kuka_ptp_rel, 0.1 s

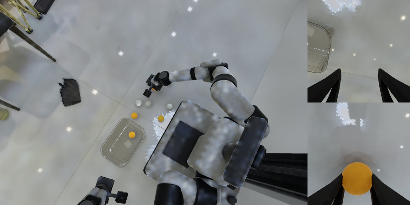R joints -15 43 -43 -89 -35 28 -58, 402 -248 25, 1 0 -100, 100 -4 1, 33. L joints -6 112 -13 -127 -41 -49 -36, 300 367 279, 0 1 -100, -26 96 1, 53. Camera 193 118 1239, 13 -21 -97, -86 -51 0

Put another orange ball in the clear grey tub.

R: PTP_REL {A1 -0.17, A2 1.18, A3 -0.21, A4 -2.00, A5 0.43, A6 1.02, A7 -0.55}
R: GRIP(28.9)
L: GRIP(52.9)
